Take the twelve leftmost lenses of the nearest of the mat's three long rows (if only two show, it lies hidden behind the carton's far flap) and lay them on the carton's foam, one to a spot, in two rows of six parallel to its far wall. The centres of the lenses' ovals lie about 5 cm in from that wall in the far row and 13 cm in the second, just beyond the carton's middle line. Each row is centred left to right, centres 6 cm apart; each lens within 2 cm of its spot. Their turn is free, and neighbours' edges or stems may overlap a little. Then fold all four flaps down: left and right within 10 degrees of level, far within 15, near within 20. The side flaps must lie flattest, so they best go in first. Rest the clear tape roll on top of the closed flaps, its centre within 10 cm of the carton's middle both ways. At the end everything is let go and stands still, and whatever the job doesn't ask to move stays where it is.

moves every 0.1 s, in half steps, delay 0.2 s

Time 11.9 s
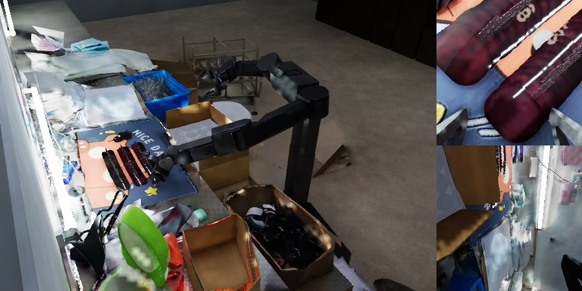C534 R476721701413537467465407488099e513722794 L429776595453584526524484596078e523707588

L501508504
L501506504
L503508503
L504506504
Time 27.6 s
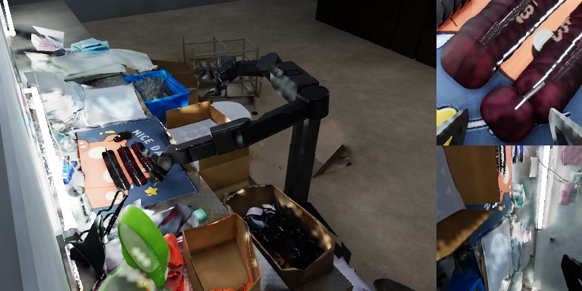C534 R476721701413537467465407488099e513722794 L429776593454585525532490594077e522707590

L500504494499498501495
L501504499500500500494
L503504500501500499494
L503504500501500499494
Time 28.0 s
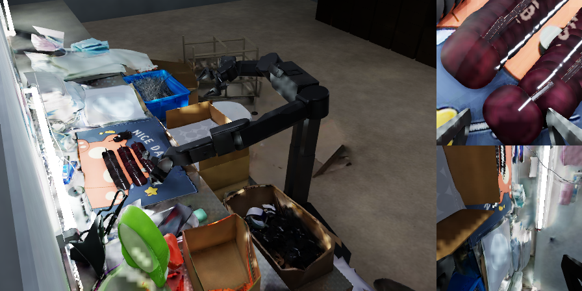C534 R476721701413537467465407488099e513722794 L428777592452585524531491595071e522708591

L501504501500500500494
L501504501500500500494
L503504503501500499494
L503502503501502499494
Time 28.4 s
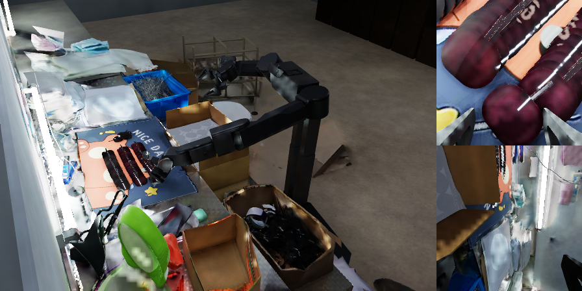C534 R476721701413537467465407488099e513722794 L428777592452585523531491595061e522708591

L501502504501500499494
L500502503500498500494
L500502503500500500495
L503502503
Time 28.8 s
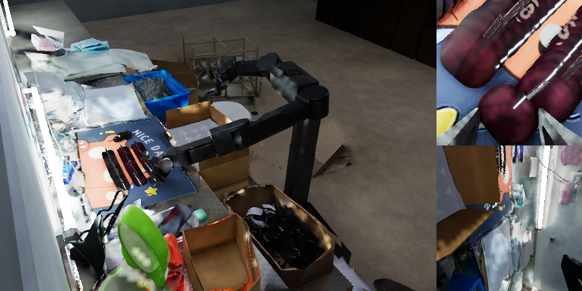C534 R476721701413537467465407488099e513722794 L428777592452585523530491595055e521708591

hold
hold
hold
hold
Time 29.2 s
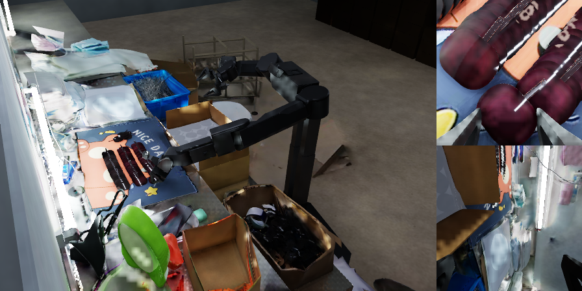C534 R476721701413537467465407488099e513722794 L428777592452585524531491595052e522708591

L500492494
L498480489500500503500
L492464483498500507500
L485448481497500508500
L484444479497500508500
L480436478495498510500
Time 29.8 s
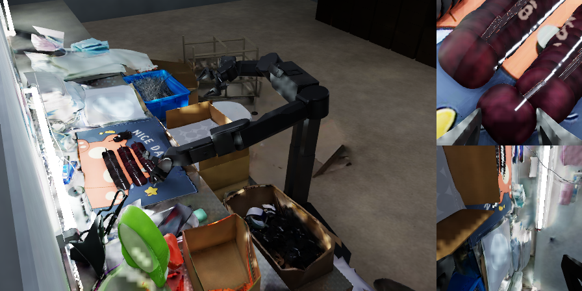C534 R476721701413537467465407488099e513722794 L429777592453585524532491594051e522708590

L484448479497498508500
L488460481498498507500
L492472483
L494474484
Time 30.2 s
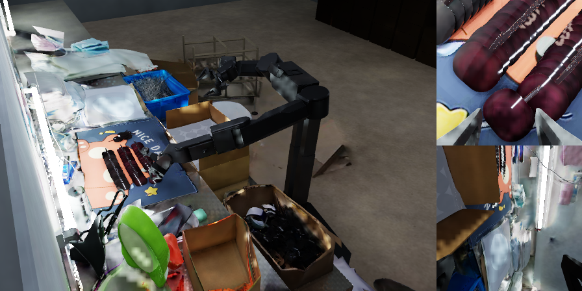C534 R476721701413537467465407488099e513722794 L427772592451584524533492594051e522705590

L494474484
L493474487
L493476490
L495484494
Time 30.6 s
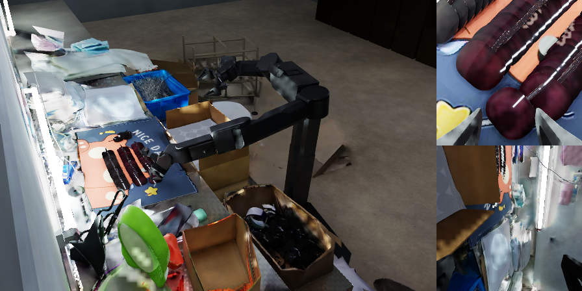C534 R476721701413537467465407488099e513722794 L427770590450583523532493595051e522705589

L497494497
hold
hold
L508512506500498494527
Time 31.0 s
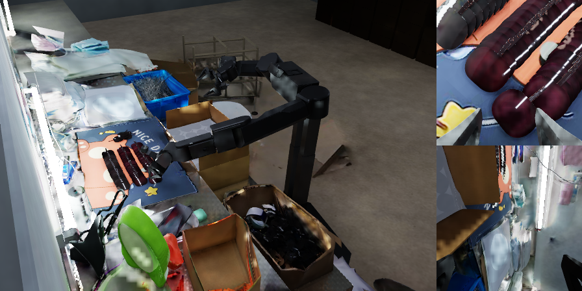C534 R476721701413537467465407488099e513722794 L426769590449583523532494595051e522704589

L516526512500496489527
L515532519503500492516
L508534514
L504526507
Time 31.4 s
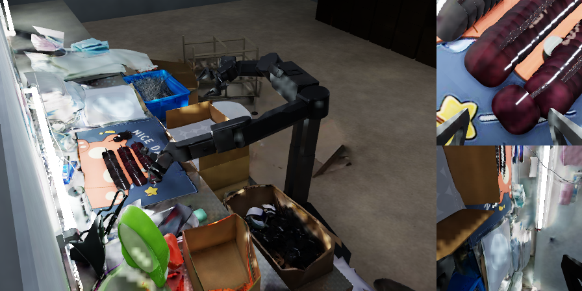C534 R476721701413537467465407488099e513722794 L428771590452585521530494595076e523704588

L504524504
L501512504
L498506504
L498506504
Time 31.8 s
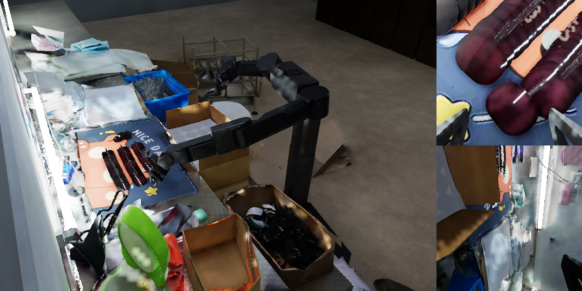C534 R476721701413537467465407488099e513722794 L429773590452585522530493595077e523705588

L498508504
L498508507
L500508511
L500504508
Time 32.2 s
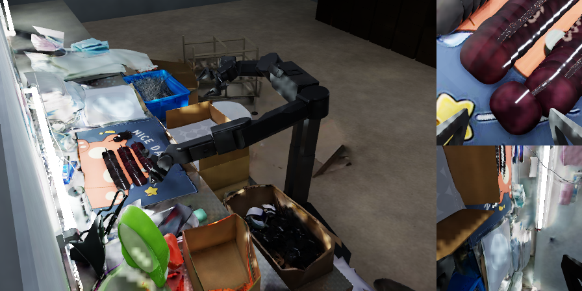C534 R476721701413537467465407488099e513722794 L428773589452585521529493595077e523705589

hold
hold
hold
L500510503
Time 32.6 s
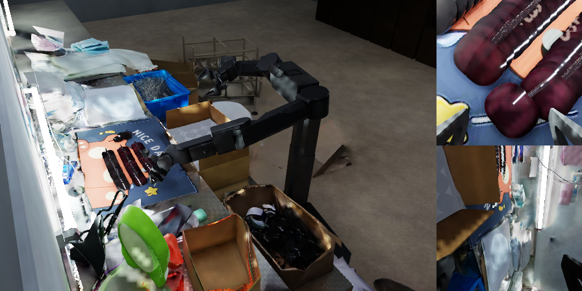C534 R476721701413537467465407488099e513722794 L428774590453585522530492595077e522706589

L500518503
L500524503
L500522500
L499512496499498501495
L500508497497498500495
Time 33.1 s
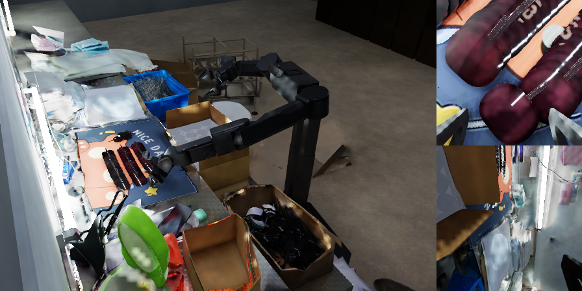C534 R476721701413537467465407488099e513722794 L428777591452585523530492595077e522708591

L504506502499500499494
L504506502500502500494
L506506503499502499494
L506506503500502497494
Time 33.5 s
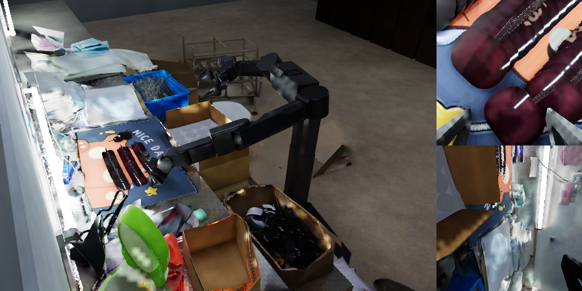C534 R476721701413537467465407488099e513722794 L427777591451584522528492596068e521709591

L504504504500504497494
L503504497500500500494
L500504497500498500494
L504504502500502500494
